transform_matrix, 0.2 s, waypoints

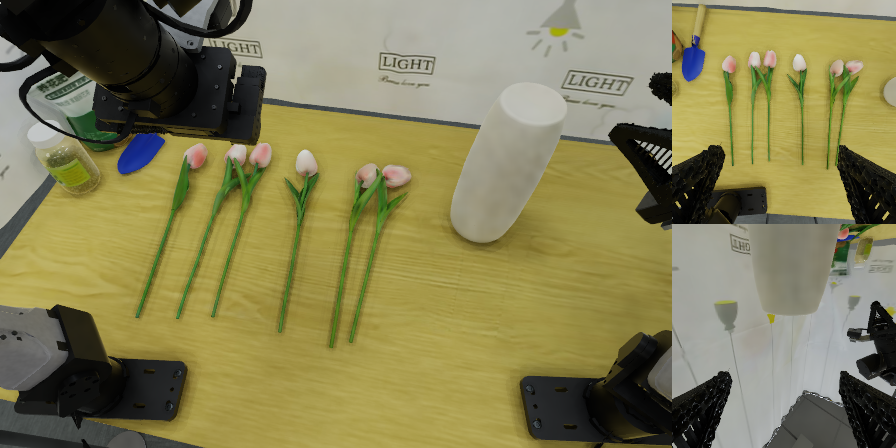R 219 -271 280, 65 76 -3, -76 65 0, 93. L 202 147 269, 45 -3 -89, -9 -100 -1, 94. Camera -90 -1 544, 55 5 -84, 5 -100 -3
right matrix: -0.017 -0.757 0.653 0.219 -0.020 0.654 0.757 -0.271 -1.000 0.000 -0.026 0.280; gripper: 0.093
left matrix: 0.889 -0.091 0.449 0.202 -0.085 -0.996 -0.035 0.147 0.451 -0.007 -0.893 0.269; gripper: 0.094

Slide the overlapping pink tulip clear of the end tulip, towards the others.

right matrix: -0.088 -0.757 0.648 0.220 -0.106 0.653 0.749 -0.275 -0.990 -0.003 -0.138 0.259; gripper: 0.094
left matrix: 0.889 -0.091 0.449 0.203 -0.084 -0.996 -0.035 0.147 0.450 -0.007 -0.893 0.269
